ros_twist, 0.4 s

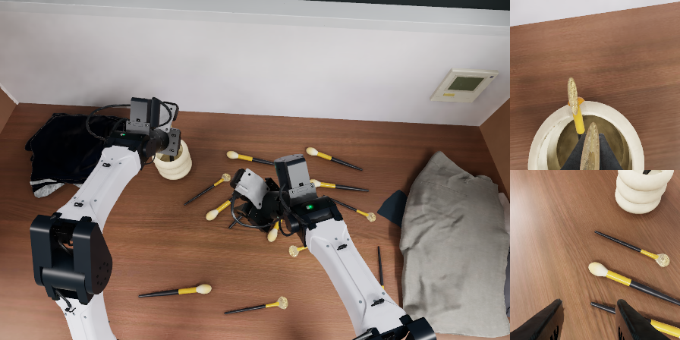R 353 -13 198, 26 71 -66, 92 -38 -4, 33. L 558 197 147, 62 -7 -78, -14 -99 -3, 6. Camera 65 -45 903, 47 0 -88, 5 -100 2

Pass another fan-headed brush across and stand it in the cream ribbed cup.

right_twist: {linear: {x: 0.000, y: 0.000, z: 0.000}, angular: {x: 0.00, y: 0.00, z: 0.00}}
right_gripper: {position: 0.034}
left_twist: {linear: {x: -0.002, y: 0.000, z: -0.040}, angular: {x: 0.01, y: 0.01, z: 0.00}}
left_gripper: {position: 0.000}
